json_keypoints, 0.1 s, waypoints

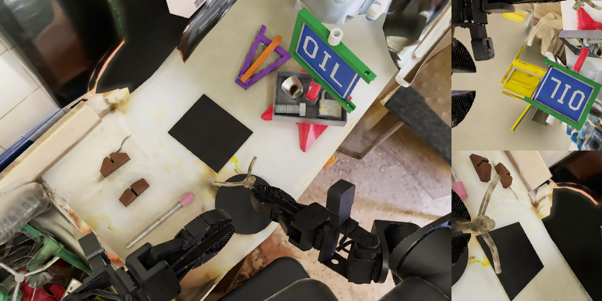R 284 -173 91, 88 25 -41, 4 -89 -46, 12. L 245 -57 315, 5 -98 -17, 47 -12 87, 19. Camera 146 6 1040, 25 -18 -95, -57 -82 0
{"right": {"points": [178.5, -203.5, 140.5, 283.1, -159.0, 98.6, 284.4, -187.4, 84.0]}, "left": {"points": [238.4, 61.3, 334.9, 253.6, -59.2, 331.9, 235.4, -54.5, 298.1]}}

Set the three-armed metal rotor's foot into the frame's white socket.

{"right": {"points": [204.5, -231.1, 129.5, 311.2, -176.3, 118.2, 314.1, -188.7, 102.8]}, "left": {"points": [238.8, 61.5, 334.4, 254.0, -59.1, 332.4, 235.4, -54.4, 297.7]}}
